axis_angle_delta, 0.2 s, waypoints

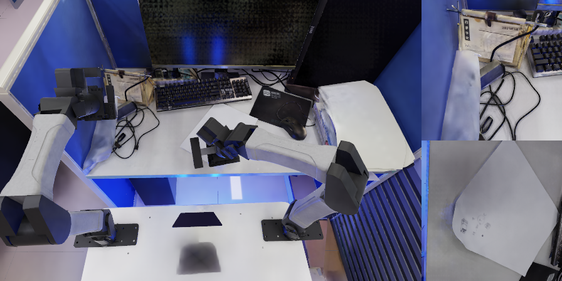R 254 -112 135, 52 8 -85, 84 14 53, 54. L 330 310 219, 73 1 -68, 2 -100 1, 74. Camera -191 -10 852, 55 -4 -84, -3 -100 2

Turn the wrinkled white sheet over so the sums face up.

right position: -0.8 -0.6 -1.5; rotation: -0.87 0.24 0.44 9.3; gripper: 4.7
left position: 0.0 0.0 0.0
